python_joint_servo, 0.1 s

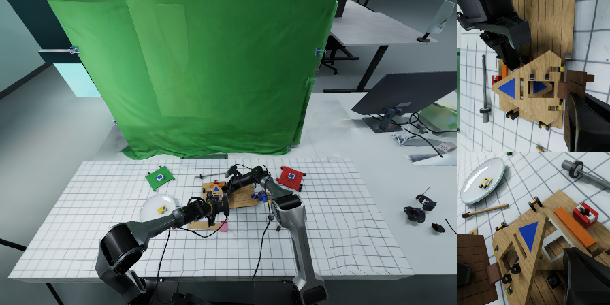R joints 17 137 -98 58 50 -78, 440 4 35, 3 77 -64, 86 -35 -38, 0. L joints -44 100 -58 24 25 23, 316 34 73, 45 -22 -87, -89 -12 -43, 4. Camera -58 -43 899, 65 2 -76, 2 -100 -1
right.servo_j([0.303, 2.390, -1.707, 1.010, 0.875, -1.362])
right.gripper.move(0.000)
left.servo_j([-0.767, 1.746, -1.017, 0.425, 0.429, 0.398])
left.gripper.move(0.004)

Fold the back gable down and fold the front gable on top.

left.servo_j([-0.769, 1.743, -1.044, 0.398, 0.472, 0.422])
left.gripper.move(0.000)
